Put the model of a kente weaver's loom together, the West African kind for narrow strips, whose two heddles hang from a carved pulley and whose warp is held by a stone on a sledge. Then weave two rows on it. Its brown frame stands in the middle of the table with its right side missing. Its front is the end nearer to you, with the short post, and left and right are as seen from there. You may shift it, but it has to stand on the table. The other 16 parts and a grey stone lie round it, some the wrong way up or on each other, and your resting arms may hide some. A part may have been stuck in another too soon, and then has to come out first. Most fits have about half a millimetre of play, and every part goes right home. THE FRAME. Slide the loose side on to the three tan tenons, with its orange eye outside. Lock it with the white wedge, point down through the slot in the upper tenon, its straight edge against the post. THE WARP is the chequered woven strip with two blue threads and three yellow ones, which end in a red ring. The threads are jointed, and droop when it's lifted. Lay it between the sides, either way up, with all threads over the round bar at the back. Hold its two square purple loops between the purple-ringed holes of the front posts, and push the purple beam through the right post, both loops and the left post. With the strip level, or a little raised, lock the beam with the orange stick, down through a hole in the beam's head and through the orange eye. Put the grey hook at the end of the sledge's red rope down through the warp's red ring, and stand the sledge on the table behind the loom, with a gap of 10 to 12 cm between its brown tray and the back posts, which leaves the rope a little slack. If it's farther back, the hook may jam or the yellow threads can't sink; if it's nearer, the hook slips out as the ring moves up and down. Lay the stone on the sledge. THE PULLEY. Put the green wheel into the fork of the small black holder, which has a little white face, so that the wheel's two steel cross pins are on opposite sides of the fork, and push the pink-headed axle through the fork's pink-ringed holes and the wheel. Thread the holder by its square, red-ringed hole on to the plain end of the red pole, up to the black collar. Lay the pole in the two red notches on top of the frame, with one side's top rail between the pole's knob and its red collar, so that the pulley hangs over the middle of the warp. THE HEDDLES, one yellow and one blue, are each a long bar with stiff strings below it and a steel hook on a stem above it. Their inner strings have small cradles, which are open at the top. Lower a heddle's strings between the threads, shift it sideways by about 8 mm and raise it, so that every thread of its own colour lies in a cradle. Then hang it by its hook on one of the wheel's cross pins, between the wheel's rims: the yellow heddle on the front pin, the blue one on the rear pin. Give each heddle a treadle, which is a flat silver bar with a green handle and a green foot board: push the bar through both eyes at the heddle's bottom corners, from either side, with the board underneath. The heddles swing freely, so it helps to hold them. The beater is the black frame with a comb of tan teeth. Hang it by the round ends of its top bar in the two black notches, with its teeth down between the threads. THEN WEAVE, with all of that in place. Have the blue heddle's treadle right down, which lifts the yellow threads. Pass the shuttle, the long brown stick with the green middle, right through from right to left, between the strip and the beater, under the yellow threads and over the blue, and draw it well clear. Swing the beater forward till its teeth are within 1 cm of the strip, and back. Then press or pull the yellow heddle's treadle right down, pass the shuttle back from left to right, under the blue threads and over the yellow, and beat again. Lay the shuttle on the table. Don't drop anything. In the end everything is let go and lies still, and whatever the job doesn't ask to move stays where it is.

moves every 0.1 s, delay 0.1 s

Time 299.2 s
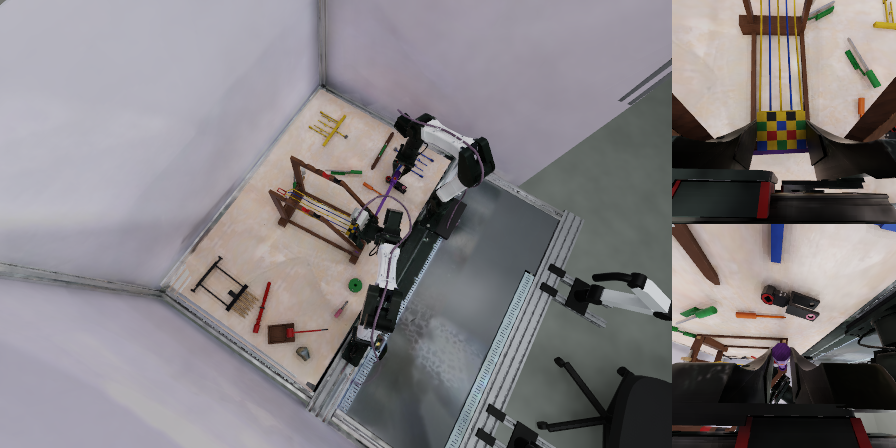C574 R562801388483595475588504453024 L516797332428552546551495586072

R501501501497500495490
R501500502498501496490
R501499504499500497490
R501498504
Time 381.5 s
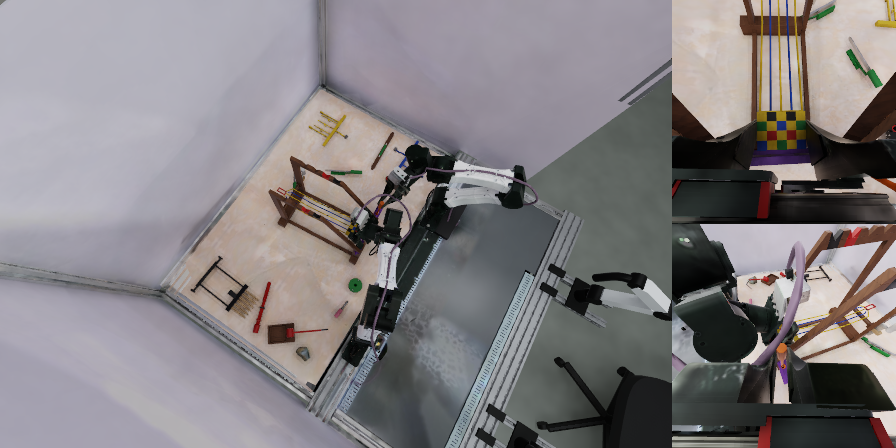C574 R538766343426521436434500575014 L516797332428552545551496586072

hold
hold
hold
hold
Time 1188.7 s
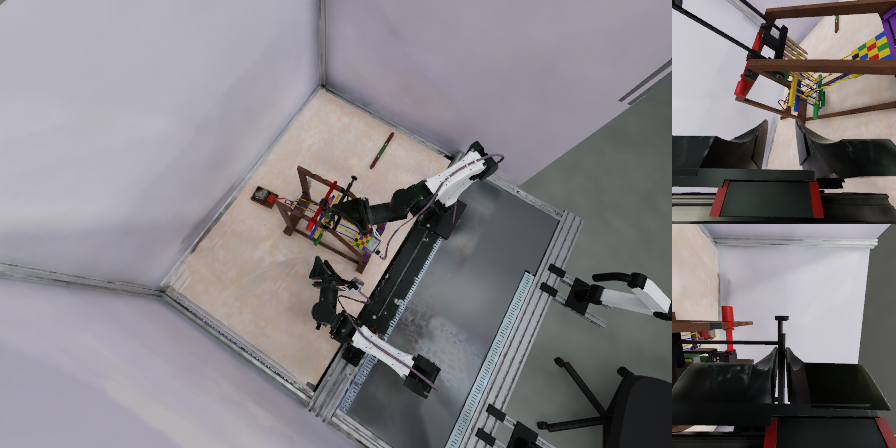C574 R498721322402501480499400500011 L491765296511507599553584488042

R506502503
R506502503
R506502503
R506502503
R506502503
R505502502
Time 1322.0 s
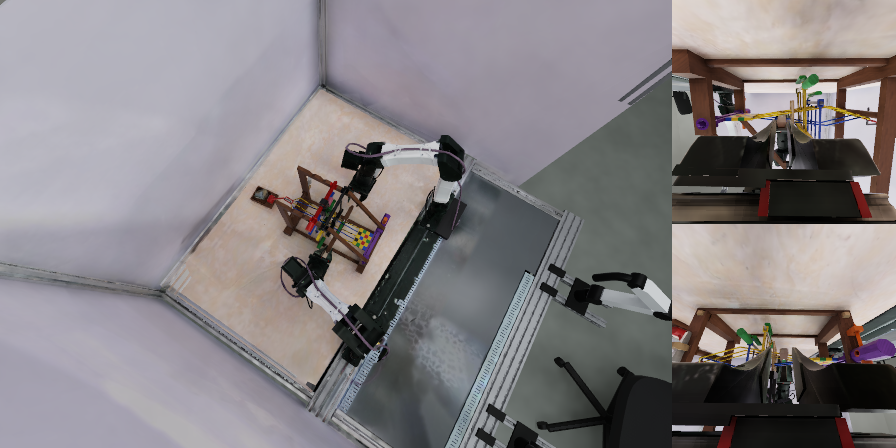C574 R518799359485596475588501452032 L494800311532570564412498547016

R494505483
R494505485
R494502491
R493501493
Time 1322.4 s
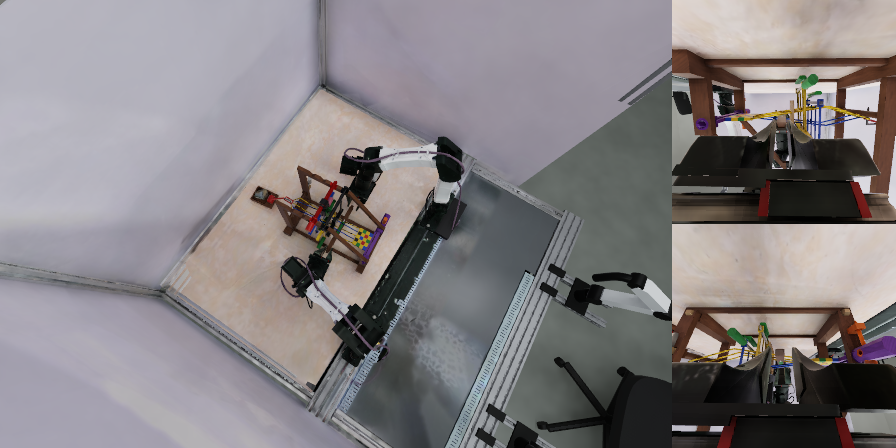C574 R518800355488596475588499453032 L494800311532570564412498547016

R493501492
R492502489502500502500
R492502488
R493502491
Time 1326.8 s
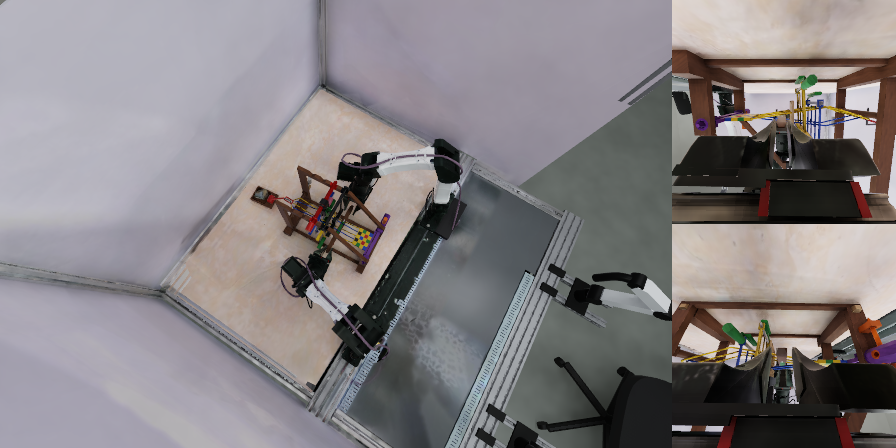C574 R515801351486596477588501453032 L494800311532570564411498546016

hold
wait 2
R500499500500501500468
R500500501500501500468
R500500501500501500479
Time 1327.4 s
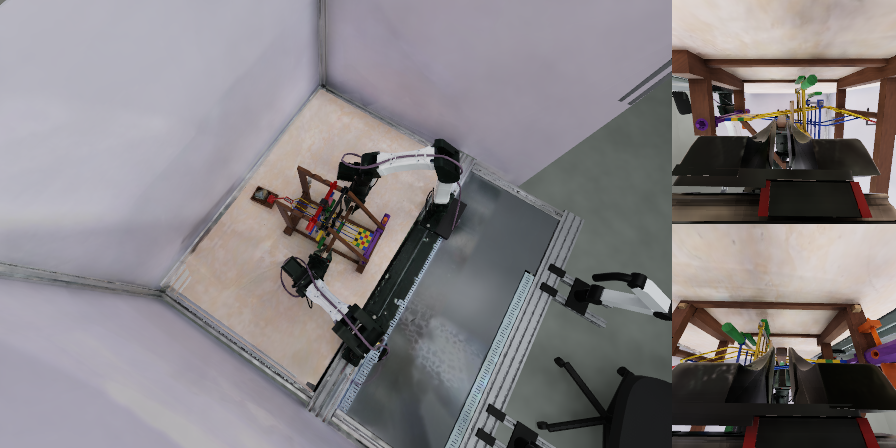C574 R515801351486596476588501453018 L494800311532570564411498546016

R500500501500501500485
R500500501500501500485
R500499501500501500484
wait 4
L500499500500500500514
L500499500500500500508
L500499500500500500507
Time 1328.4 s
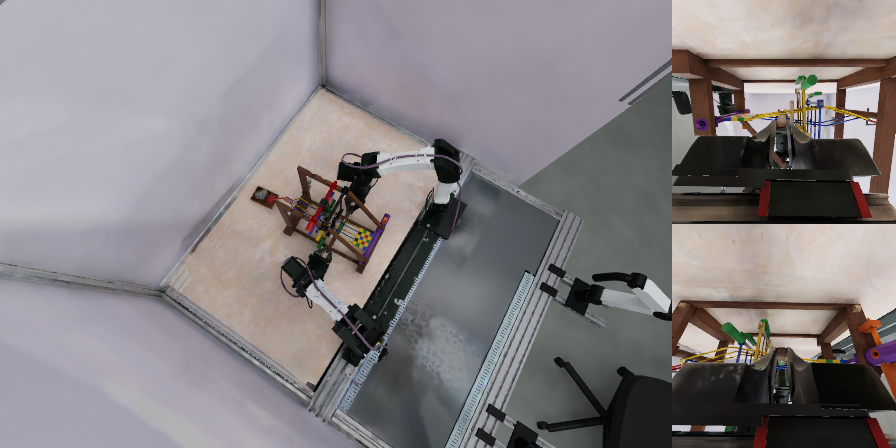C574 R515801351486596476588501453016 L494800311532571563411498546021

L499498501
L499498502
L499497502
L500497502
L499497502
L499497502
L496496496507505506500
L494496489512509511500
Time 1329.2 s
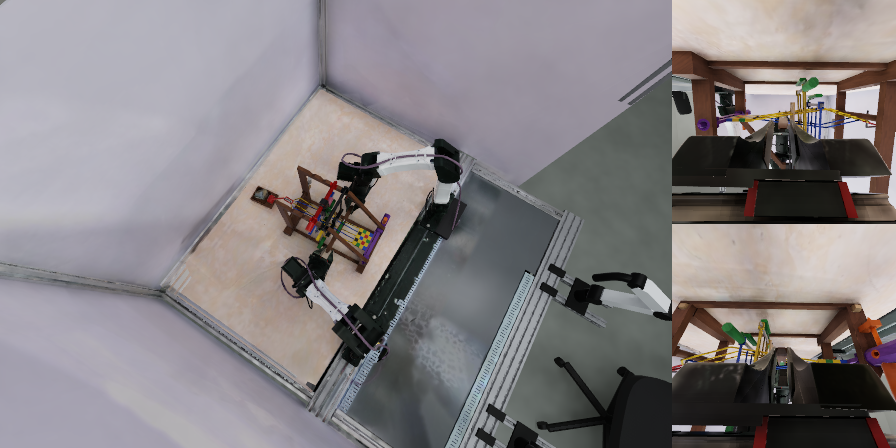C574 R514801351486596476588501453016 L494801310532571562411499546024

R503499505499500499490 L492495485517512515500
R506499511 L494494483520514517500
R509498516499499498490 L498492485522517519500
R512498519498499498490 L500488487524518521500
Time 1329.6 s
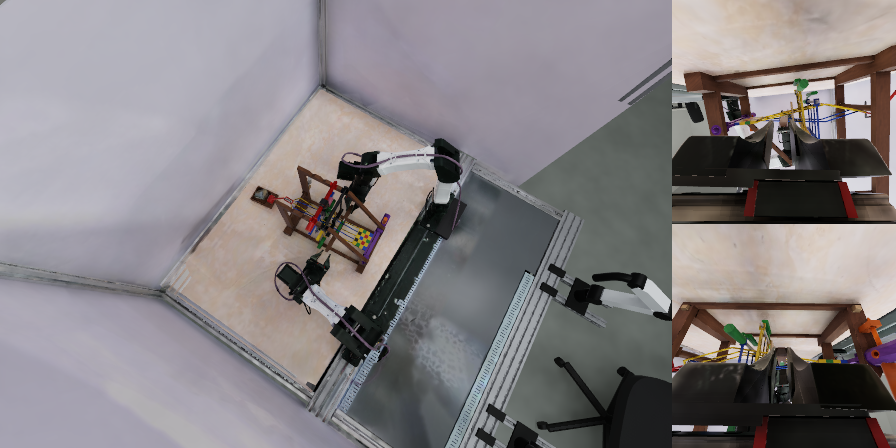C574 R515801353486596476587501451016 L490802305529569566416486552024

R514498520498497498490 L499486490525518522500
R516497519498496499490 L500486491525518523500
R517497519499496499490 L501485493525518523500
R519497520499496500490 L501485493525518524500
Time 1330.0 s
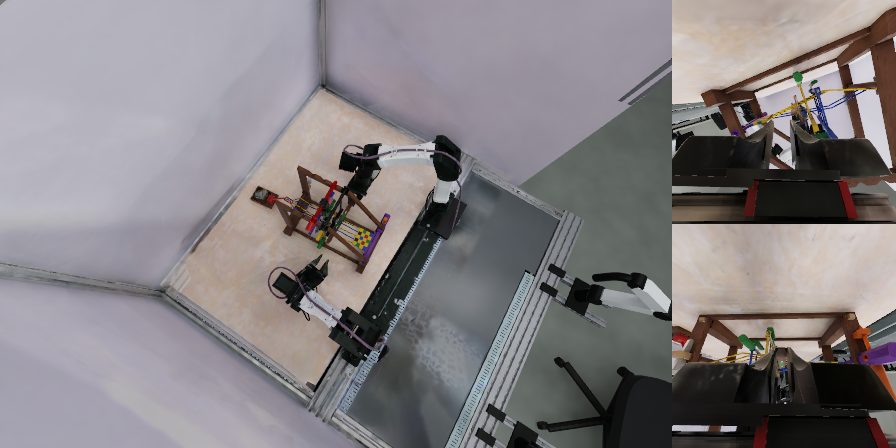C574 R517801360487596476586499450016 L488801302527563573428463558024

R520497520499496500490 L501485494525517524500
R521498520499496500490 L501486495524517525500
R523500519499495499490 L502486496524516525500
R523502518498495498490 L502486497524516525500
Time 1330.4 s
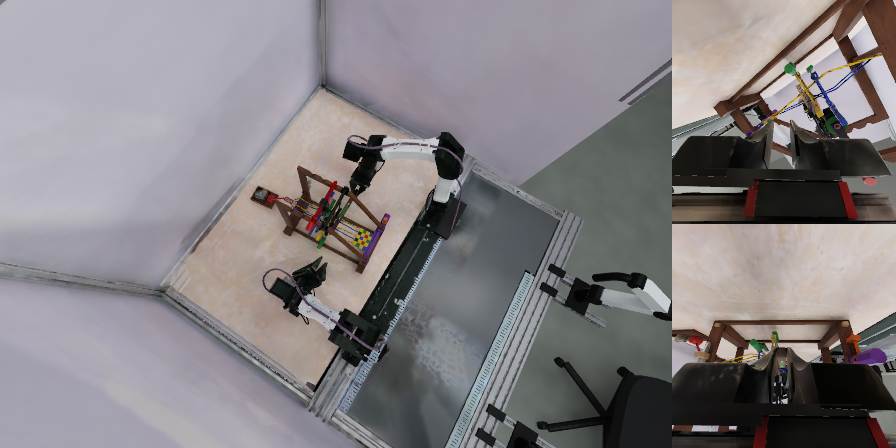C574 R520800369485596477586501449016 L487799300526555579445441559024

R524502517498495498490 L502487498524515525500
R523501518498495498490 L502486499524515526500
R523501517498495499490 L503487500524515526500
R523501517498495499490 L502486501524515527500
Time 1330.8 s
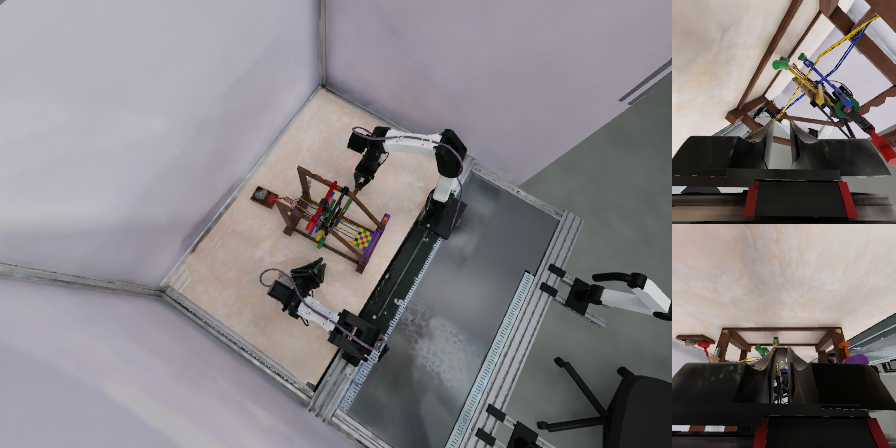C574 R524800377486596477586500449016 L487797299526547584466423554024

R523500517498496499490 L502486502524514527500
R523500516498496499490 L502486502524514527500
R525500515498498499490 L503486502524513527500
R527500515498499499490 L503486503524513528500
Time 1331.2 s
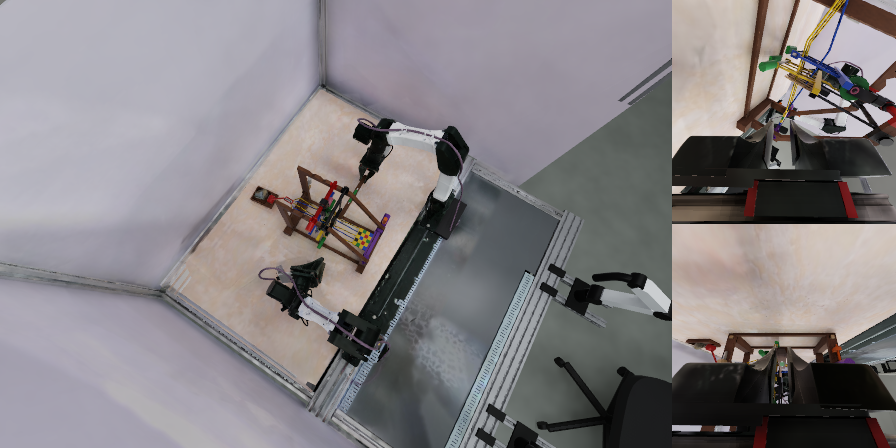C574 R529800385486596477586500449016 L486796300526540588488411544024

R531500514498501499490 L503486504524513528500
R534500512497503499490 L503485505524513529500
R535500511497504499490 L503484506524513530500
R535500511497504499490 L505484506524513530500
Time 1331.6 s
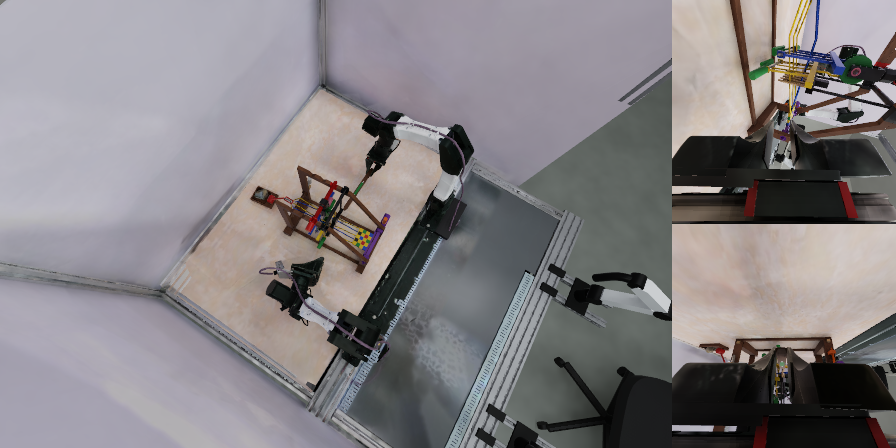C574 R536800392484596478583501444016 L486795301527532591511405530024

R534500511497504499490 L506484507524513531500
R534501510497504499490 L507483508524514531500
R525501503497502499490 L507483509524514531500
R516501496497499499490 L507484509523513531500
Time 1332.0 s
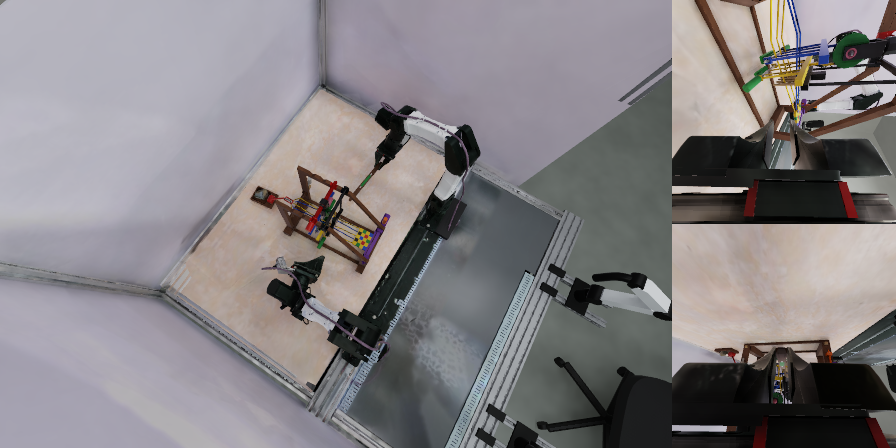C574 R545800399482596480577501437016 L485794303528524593534407514024

R508501491497497499490 L508485508523512531500
R506502489497496499490 L509486508523512531500
R506502489497497499490 L508486509523512532500
R506502489497497499490 L508486510523512533500
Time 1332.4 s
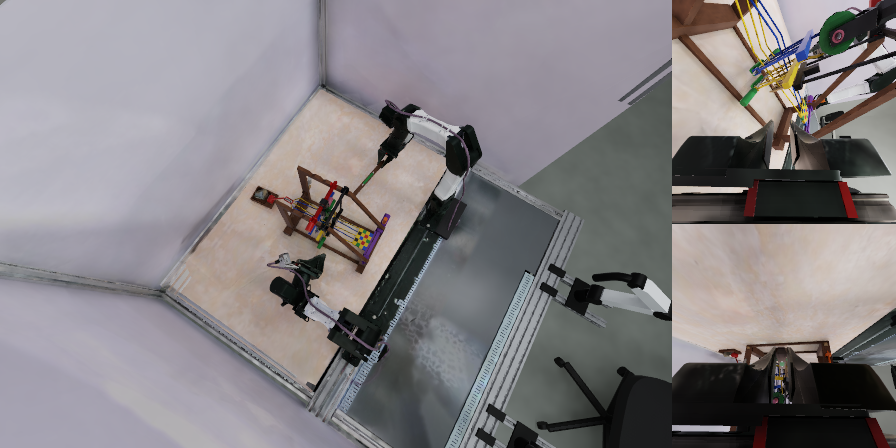C574 R547800400482596480577501436016 L486793306530518594552415500024

R505502489497497499490 L508487510522512533500
R505501490497497499490 L508489509522511532500
R505501490497497499490 L508492509521511531500
R505501490497497499490 L509494509521510530500
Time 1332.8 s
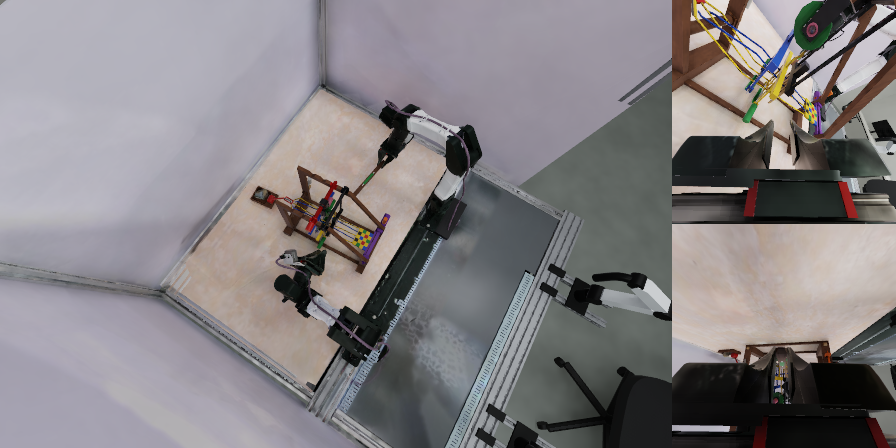C574 R547800400482596480577501436016 L486790309534510594573435481024

R505501490497497499490 L510493510520510531500
R505501490497497499490 L510492510521510531500
R504501491498497499490 L509491509520509531500
R503501493 L509493508519508529500
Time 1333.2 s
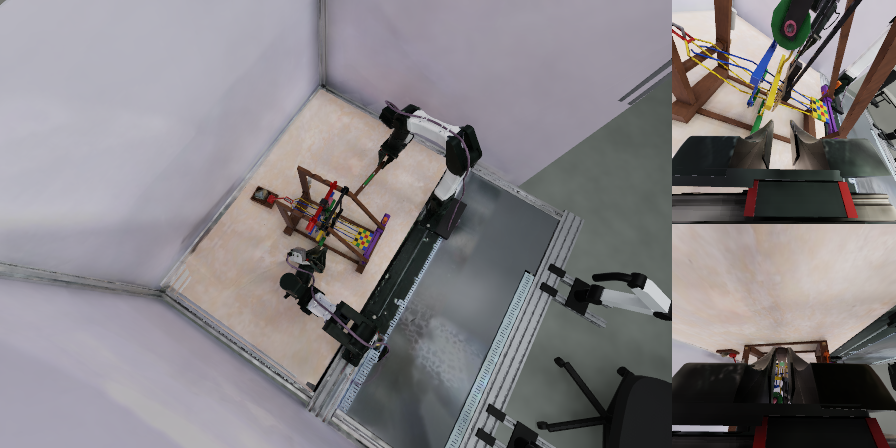C574 R548800399483596478577500437016 L488789313538505592584457467023

R501500496 L509495506516507525500
R500500497 L509495506515506523500
R500500497 L509496505514506522500
R500500497 L509496505514506522500
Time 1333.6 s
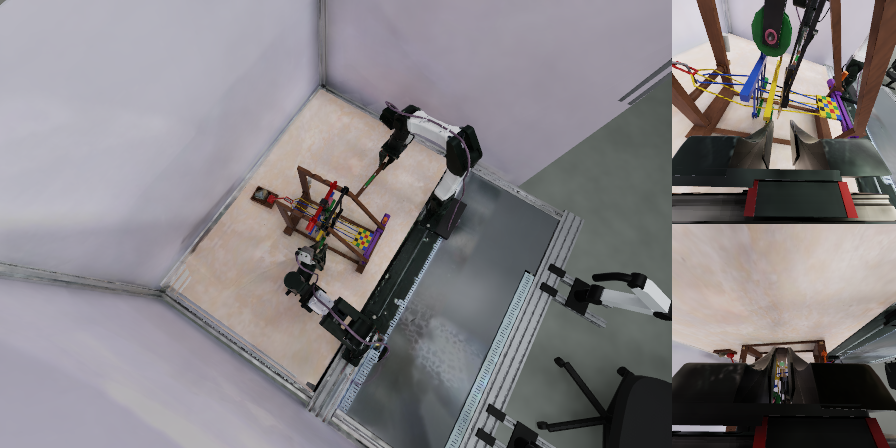C574 R548800398483596478578499437016 L489788316542502591589479459023

R500500497 L509497503511505517500
R500500497 L508498500508504512500
R500500497 L507498498506503508500
R500500498 L506499497505503506500
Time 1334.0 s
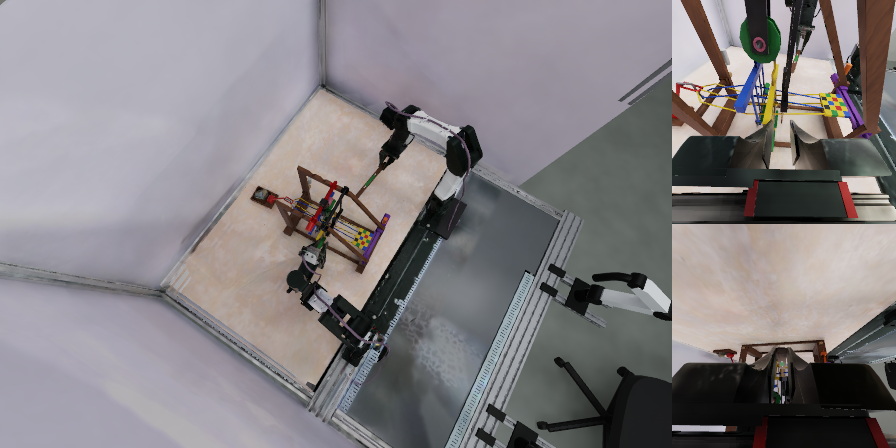C574 R549800398483596478578499437016 L489788318544501590590493456023

L506500497504502505500
L506500497503502504500
L507499497503502504500
L506499497502502504500
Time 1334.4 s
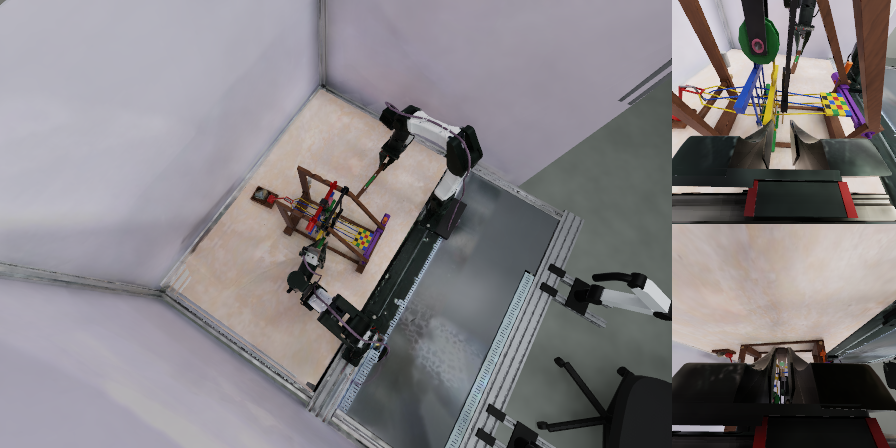C574 R549800398483596477578499438016 L489788318544500590589495456023

L506499497502502504500
L506499497502502503500
L506498497503502503500
L506498497503502503500
L506498497503502503500
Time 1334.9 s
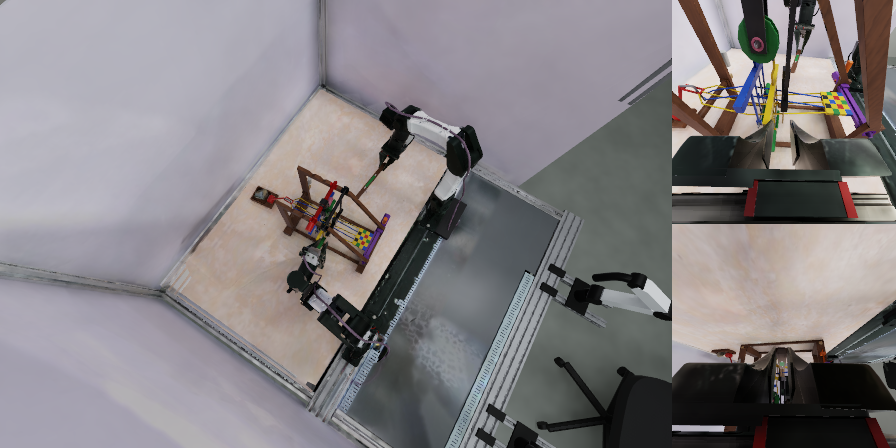C574 R549800398483596477578499438016 L489788318544500590589495456023

L507499497502502502500
L507500497501502502500
L507500497
L507500497
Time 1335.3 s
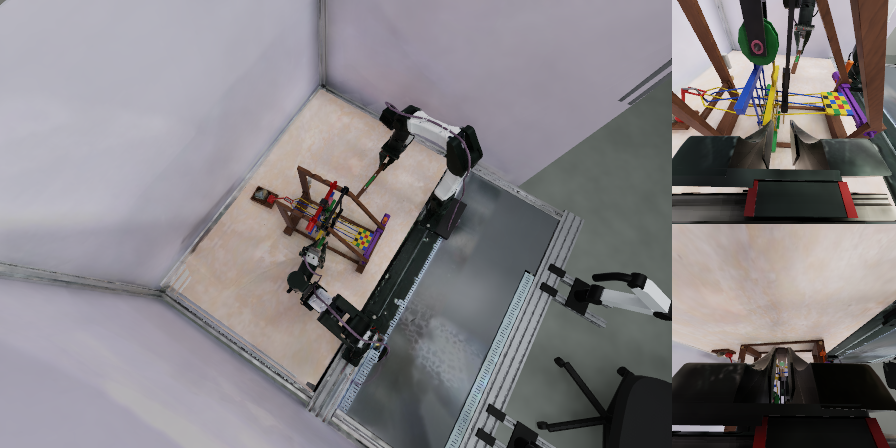C574 R549800398483596477578499438016 L489788318544500590590497456023

L507499497502502502500
L507498497502502502500
L507498497502502503500
L507498497502502503500
L507498497502502502500
L507498497502502502500
L507498497502502502500
L507498497502502503500
L507498499502502503500
L508497501502502503500
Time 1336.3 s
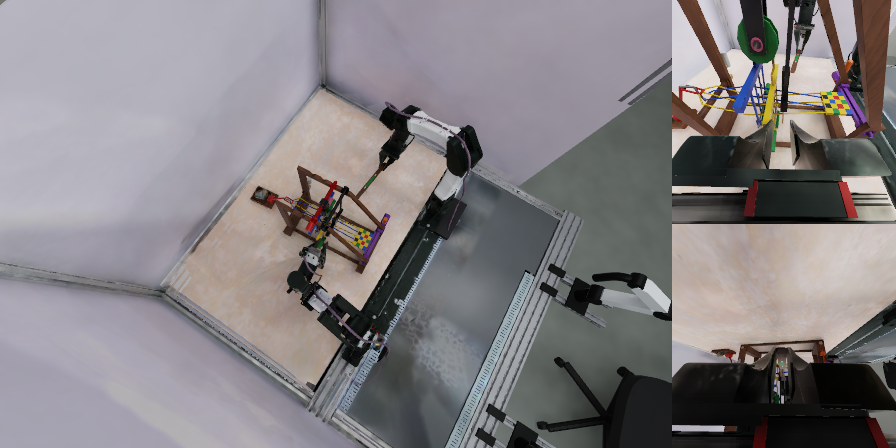C574 R549800398483596477578499438016 L489788318545500590589496455023

L508497503502502503500
L507496504502501503500
L506496505502500503500
L504496505502499503500
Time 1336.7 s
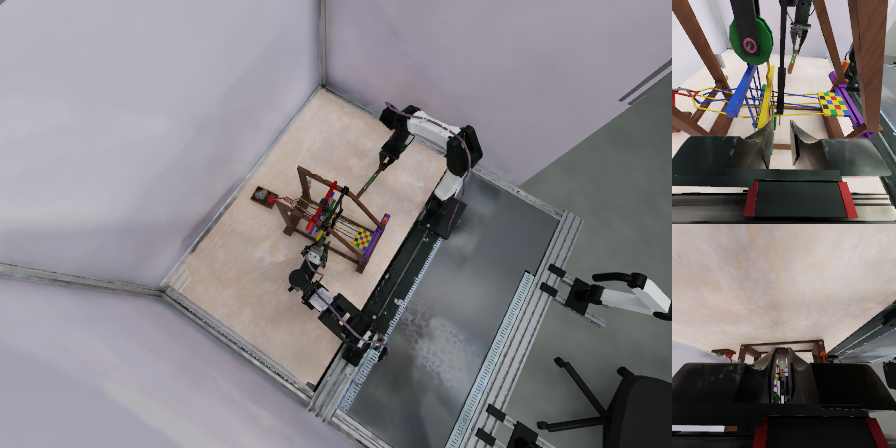C574 R549800398483596477578499438016 L491788318546500589588496454023

L502496504502499503500
L500496502502499503500
L500496501502499503500
L500496501502499503500
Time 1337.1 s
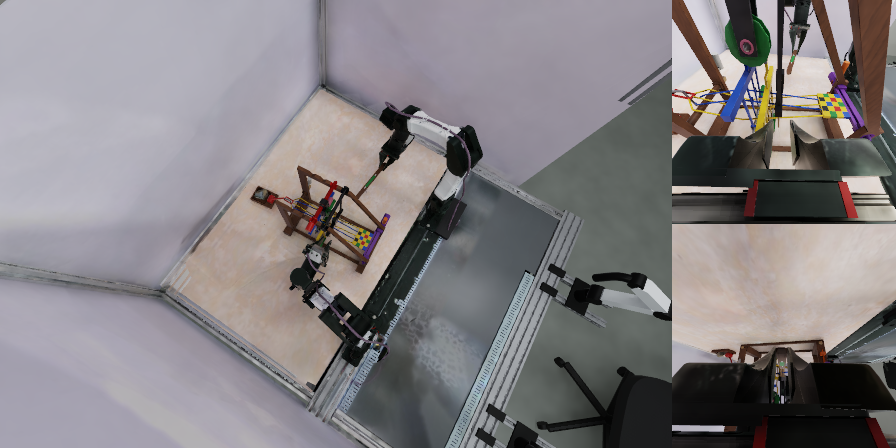C574 R549800398483596477578499438016 L492788319547500588588496453023

L500496501502499503500
L500496501502499503500
L500496501502500503500
L500496501502500503500
L501496501502500503500
L500496501503500503500
L500496501503499503500
L500496501503500503500
L500496501502499503500
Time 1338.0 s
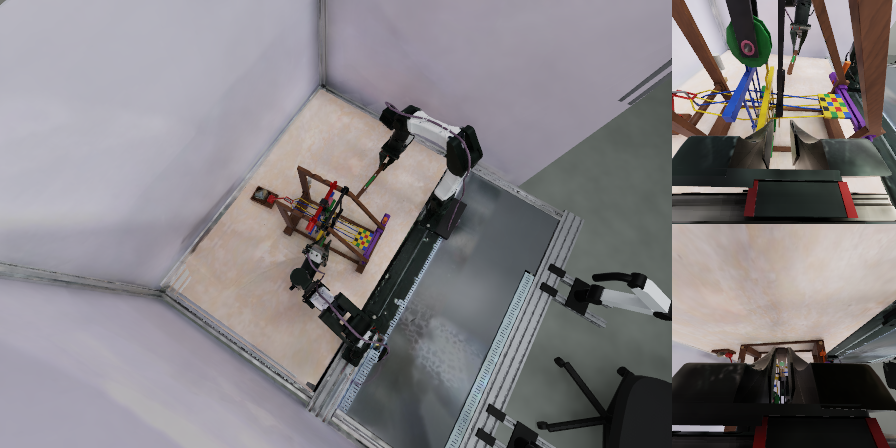C574 R549800398483596477578499438016 L492788320546500589589497454023

L501497500502500503500
L501497500
L501497500
L500497500
L500497500
L500497501
L500497501
L500497501
L500497501
L500497501
L500497500
L500497500
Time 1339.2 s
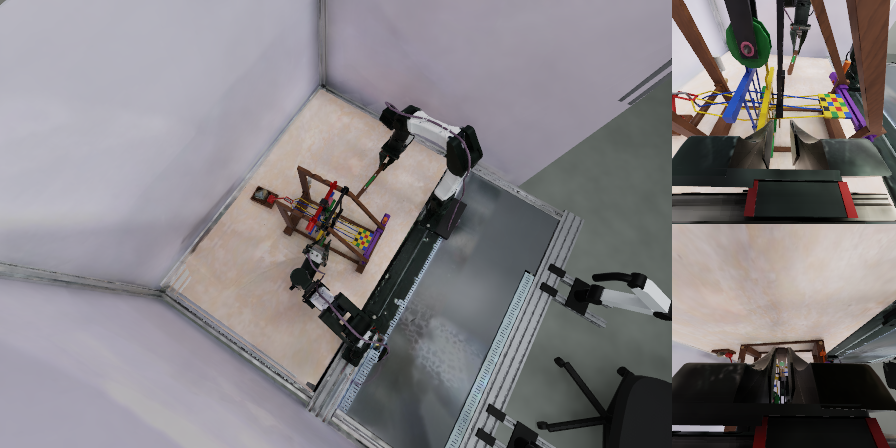C574 R549800398483596477578499438016 L492788320547500589589498454023

L500497501
L500497503
L501497505
L502496508
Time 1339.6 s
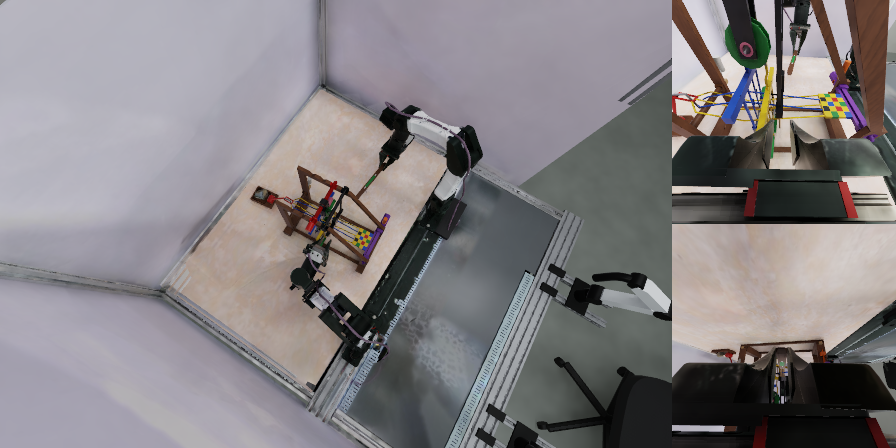C574 R549800398483596477578499438016 L493788320547500588588499453023

L502496508
L501496510
L500495510
L501495512
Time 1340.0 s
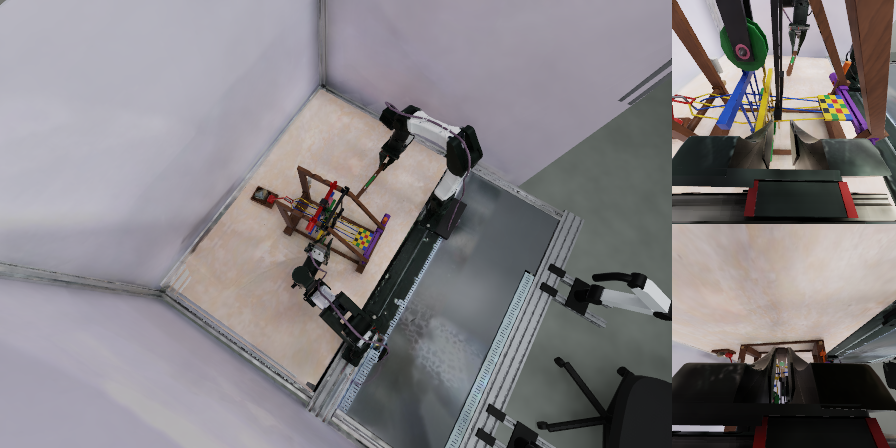C574 R549800398483596477578499438016 L494788321547500588588499453023

L499496509
L497497506
L496498503
L496498503
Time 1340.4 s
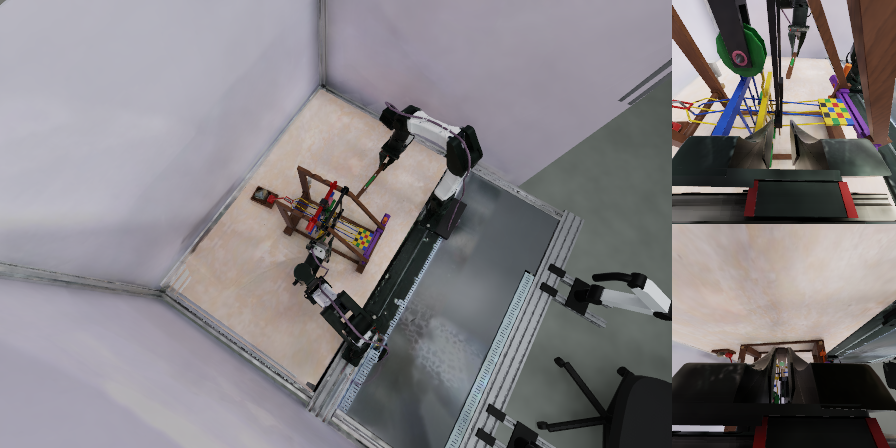C574 R549800398483596477578499438016 L495787323547500588588499453023

L496498503
L496498503
L496498503
L496498503
L496498503
L497498503
L498500502
hold
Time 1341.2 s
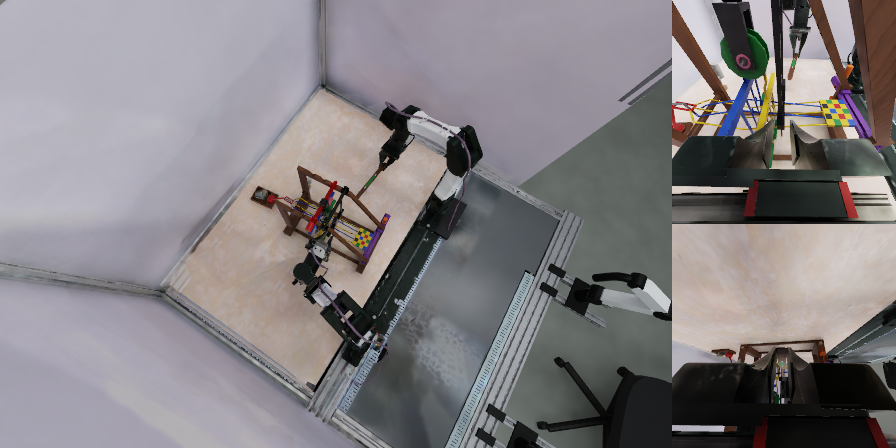C574 R549800398483596477578499438016 L494787324547500588588500453023

hold
hold
L499501500499500499477
L500501500499500499477
